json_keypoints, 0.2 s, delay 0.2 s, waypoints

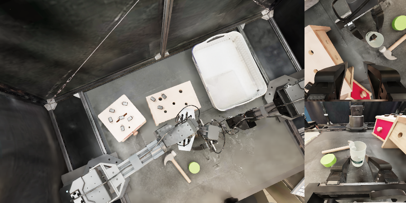R -7 69 38, -2 97 -25, 100 2 0, 46. L 64 78 167, -2 -8 -100, -87 49 -2, 30. Camera 77 207 1058, 15 -7 -99, -40 -92 0
{"right": {"points": [-4.2, -47.4, 67.5, -39.6, 68.1, 37.7, 26.5, 69.4, 37.6]}, "left": {"points": [66.6, 87.8, 286.5, 42.3, 91.0, 166.3, 86.1, 66.0, 167.4]}}

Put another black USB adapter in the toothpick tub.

{"right": {"points": [-4.7, -48.6, 65.8, -16.8, 67.0, 34.1, 3.9, 67.3, 34.0]}, "left": {"points": [176.6, 88.2, 298.8, 163.1, 106.7, 178.3, 190.1, 63.6, 179.3]}}
